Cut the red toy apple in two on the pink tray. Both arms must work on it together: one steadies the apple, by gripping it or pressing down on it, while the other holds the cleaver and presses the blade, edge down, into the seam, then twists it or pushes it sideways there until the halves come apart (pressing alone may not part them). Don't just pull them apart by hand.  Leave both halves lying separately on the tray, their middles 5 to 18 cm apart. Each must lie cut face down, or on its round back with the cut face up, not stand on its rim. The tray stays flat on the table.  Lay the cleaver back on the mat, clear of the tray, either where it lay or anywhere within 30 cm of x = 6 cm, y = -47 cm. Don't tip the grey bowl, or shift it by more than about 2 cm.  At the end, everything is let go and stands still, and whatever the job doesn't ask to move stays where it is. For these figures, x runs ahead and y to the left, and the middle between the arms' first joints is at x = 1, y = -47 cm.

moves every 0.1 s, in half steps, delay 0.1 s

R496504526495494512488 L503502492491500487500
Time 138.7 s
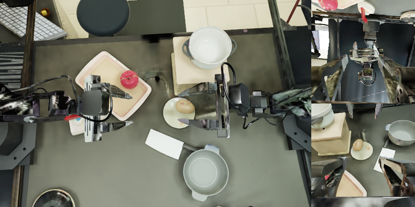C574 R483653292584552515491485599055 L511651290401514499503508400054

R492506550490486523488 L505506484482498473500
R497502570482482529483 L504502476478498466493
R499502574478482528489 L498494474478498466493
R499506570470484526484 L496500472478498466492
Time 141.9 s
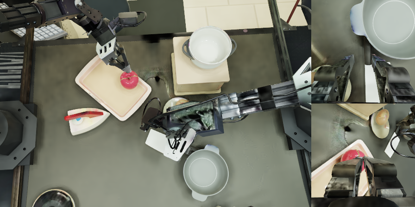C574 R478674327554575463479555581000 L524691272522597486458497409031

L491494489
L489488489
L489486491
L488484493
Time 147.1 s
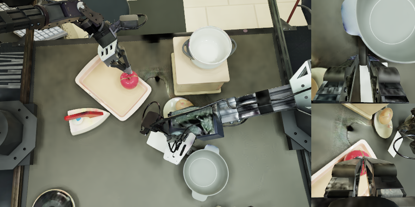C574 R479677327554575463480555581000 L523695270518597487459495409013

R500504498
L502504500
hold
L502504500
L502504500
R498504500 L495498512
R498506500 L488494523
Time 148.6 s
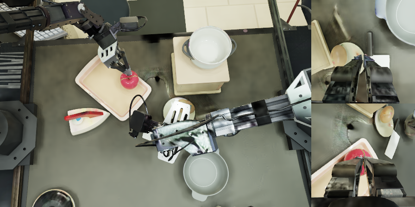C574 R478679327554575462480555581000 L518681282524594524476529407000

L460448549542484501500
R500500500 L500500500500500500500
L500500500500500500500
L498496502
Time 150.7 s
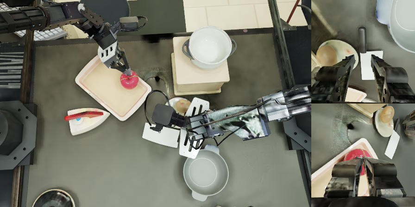C574 R478679327554575462479555581000 L519686280480598505475500403027

L508522503
L508524501
L510526503
L508522505
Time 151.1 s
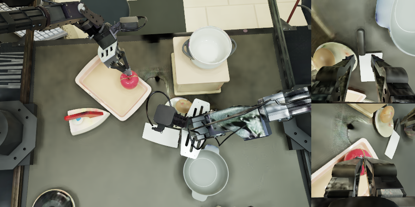C574 R478679327554575462479555581000 L519688279478597503475498403027

L508518505
L508516505
L508516505
L508514505
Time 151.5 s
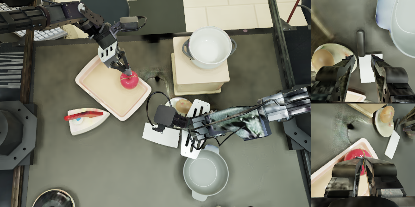C574 R478679327554575462479555581000 L519689279478597503475498403027

L504510504
L504506502
L502504502
hold
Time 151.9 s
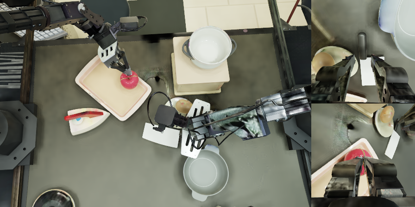C574 R478679327554575462479555581000 L520690280479598503475498403027

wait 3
L504502498
L508504499498498500500
L512508497
L512508499498496500500
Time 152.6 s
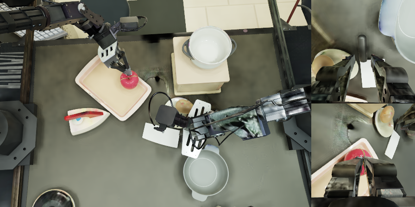C574 R478679327554575462479555581000 L521691280480598503474497404027

L512508499
L508506499498496500500
L506506498
L504510500
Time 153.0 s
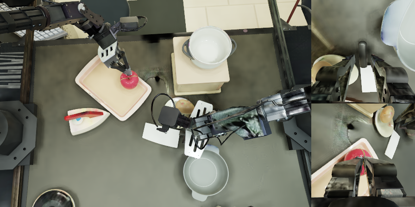C574 R478679327554575462479555581000 L523693279480598501475496403027

L502508500
L500508500
L502508502
L502508500
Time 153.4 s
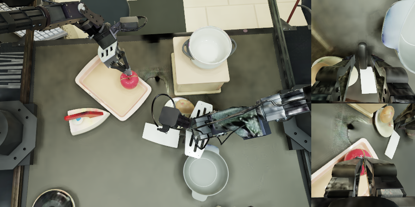C574 R478679327554575462479555581000 L523694279480598501475496403027

L500506500
L502508502
L500508500
L500506500
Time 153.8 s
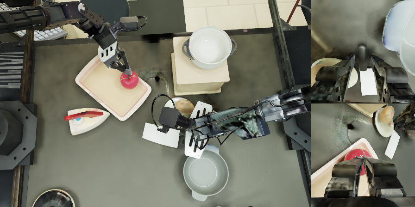C574 R478679327554575462479555581000 L523695279480598501475496403027

L502506500
L502506500
L500500500
L500500500
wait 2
L500502500500500500472
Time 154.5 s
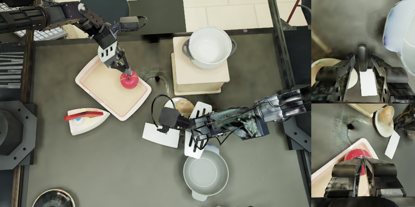C574 R478679327554575462479555581000 L523696279480598501475496403027

L500500500500500500472
L500500498500500500484
L502502498500500500485
L500500498500500500485
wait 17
L492468503508498501490
L483436509518494499490
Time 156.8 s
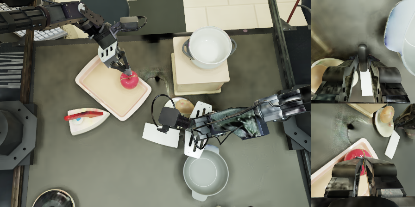C574 R478679327554575462479555581000 L523696279480598502475497403015

L471416512528490502490
L461410515536488507490
L460420521540486507490
L460422525542484507490
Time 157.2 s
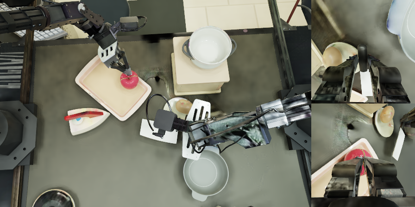C574 R478679327554575462479555581000 L521686283483597518481515403015

L458426531542484507490
L457432535542486505490
L459440541542486503490
L459446543542486503490
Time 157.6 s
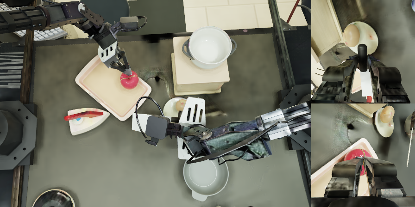C574 R478679327554575462479555581000 L515676289479589540490539408015

L457448545542486505490
L457452545542486503490
L456456547544486503490
L456458549544486503490
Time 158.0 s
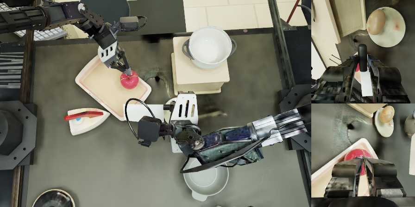C574 R478679327554575462479555581000 L509670297476577559498561421015

L456462549544486503490
L456462551542486505490
L458466551542486505490
L460470551544486503490
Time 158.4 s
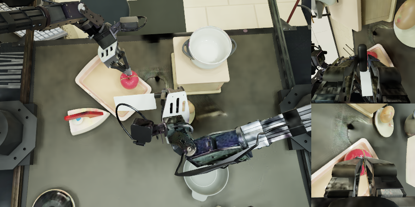C574 R478679327554575462479555581000 L503666306469560574505579439015

L462474555544488503490
L466476558544488503490
L468482556544488503490
L472488552544488503490
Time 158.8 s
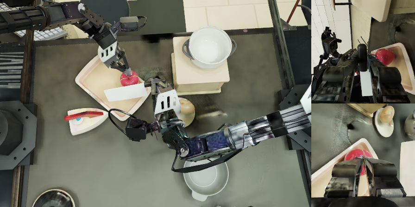C574 R478679327554575462479555581000 L495662315460536584510593465015

L476494548542488503490
L481494543540490503490
L488492533530494502490
L490494525520496501490
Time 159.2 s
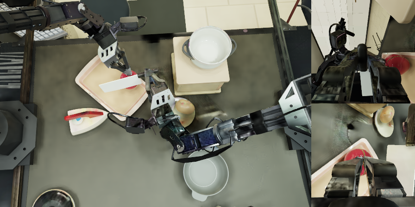C574 R478679327554575462479555581000 L492663321455519587512598485015

L494498522514498503490
L494498522510498503490
L496498522510498503490
L496498522508500503490
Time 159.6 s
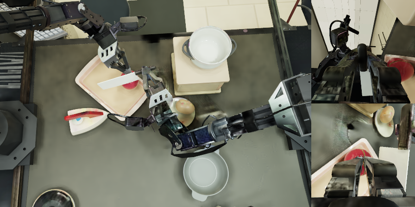C574 R478679327554575462479555581000 L489664324452512587512599494015

L496500522508500503490
L497498518508500503490
L499490514506500504490
L501488510
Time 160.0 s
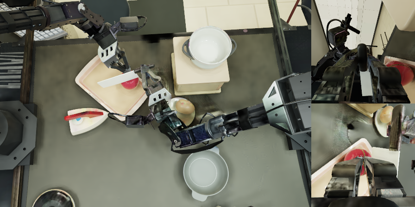C574 R478679327554575462479555581000 L489666325451509587513599497015

L501488510
L503488510
L503488508
L501490508
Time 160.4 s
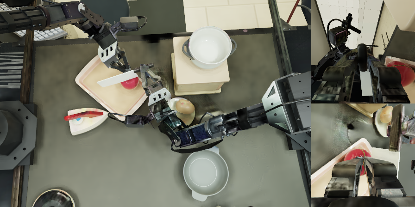C574 R478679327554575462479555581000 L489665326451508587512599498015

L502490504
L502494502
L500494500
L500494500
